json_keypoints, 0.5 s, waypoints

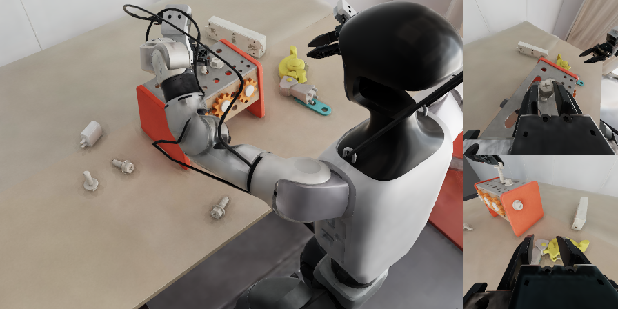R 375 -208 129, 56 72 -40, 76 -64 -8, 38. L 429 62 207, 45 -74 -49, -79 -59 18, 23. Camera -220 415 780, 52 -35 -78, -55 -83 0
{"right": {"points": [306.9, -294.9, 177.3, 352.6, -189.8, 131.4, 396.6, -226.8, 126.8]}, "left": {"points": [375.2, 151.0, 266.0, 412.4, 49.1, 210.5, 445.9, 74.2, 203.0]}}

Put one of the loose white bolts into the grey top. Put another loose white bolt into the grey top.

{"right": {"points": [306.9, -294.8, 177.7, 352.4, -189.5, 131.7, 397.0, -227.1, 126.9]}, "left": {"points": [375.3, 144.7, 263.4, 418.2, 46.9, 207.1, 438.3, 61.5, 202.9]}}
